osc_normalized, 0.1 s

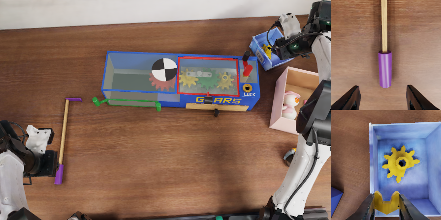R 543 -367 102, 45 20 -87, 33 -94 -4, 25. L 191 365 89, 11 -1 -99, -3 -100 0, 45. Camera 28 23 885, 37 -1 -93, -5 -100 -1

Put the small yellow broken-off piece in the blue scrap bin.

[0.011, -0.012, -0.007, -0.002, -0.003, -0.006, 0.74, 0.000, 0.000, 0.000, 0.000, 0.000, 0.000, 0.07]
